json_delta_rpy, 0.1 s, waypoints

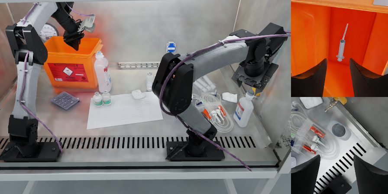R 129 -502 219, 46 -46 -76, -71 -71 0, 58. L 470 204 223, 24 -38 -89, -96 2 -27, 40. Camera -472 -128 681, 76 0 -64, 0 -100 -1

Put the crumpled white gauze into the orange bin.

{"right": {"position": {"x": -0.1, "y": -0.1, "z": -0.4}, "rotation": {"roll": 0.6, "pitch": 0.5, "yaw": 0.0}}, "left": {"position": {"x": -57.4, "y": -81.5, "z": 58.8}, "rotation": {"roll": -2.8, "pitch": -1.0, "yaw": 9.9}, "grip": 0.47}}
